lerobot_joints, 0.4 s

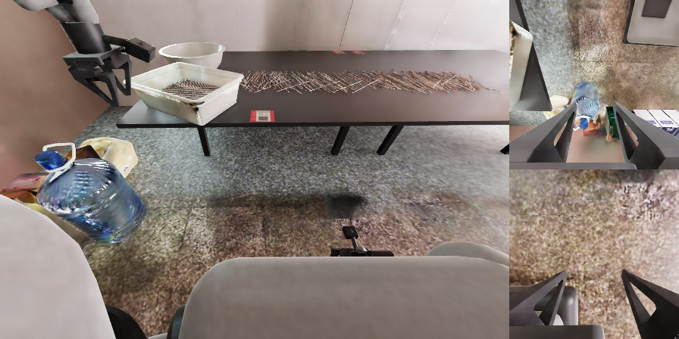R joints 43 25 13 -125 9 57 -9, 304 -289 -351, 37 0 -93, 0 -100 0, 89. L joints -79 74 -50 -94 1 14 -100, 478 372 212, 0 0 -100, -100 -6 0, 59. Torso joints 160. Base. Camera 64 61 389, 70 0 -71, -1 -100 0
{"right_j1.pos": 42.7, "right_j2.pos": 25.5, "right_j3.pos": 12.8, "right_j4.pos": -125.4, "right_j5.pos": 9.0, "right_j6.pos": 57.3, "right_j7.pos": -9.1, "right_grip.pos": 99, "left_j1.pos": -78.5, "left_j2.pos": 74.4, "left_j3.pos": -50.1, "left_j4.pos": -94.4, "left_j5.pos": 1.0, "left_j6.pos": 14.4, "left_j7.pos": -99.5, "left_grip.pos": 65, "t1.pos": 160.0, "forward.pos": 0.0, "left.pos": 0.0, "turn_left.pos": 0.0}

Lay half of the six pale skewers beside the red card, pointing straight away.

{"right_j1.pos": 42.7, "right_j2.pos": 25.5, "right_j3.pos": 12.8, "right_j4.pos": -125.4, "right_j5.pos": 9.0, "right_j6.pos": 57.3, "right_j7.pos": -9.1, "right_grip.pos": 99, "left_j1.pos": -78.5, "left_j2.pos": 74.4, "left_j3.pos": -50.1, "left_j4.pos": -94.4, "left_j5.pos": 1.0, "left_j6.pos": 14.4, "left_j7.pos": -99.5, "left_grip.pos": 67, "t1.pos": 160.0, "forward.pos": 20.1, "left.pos": -2.4, "turn_left.pos": 0.0}
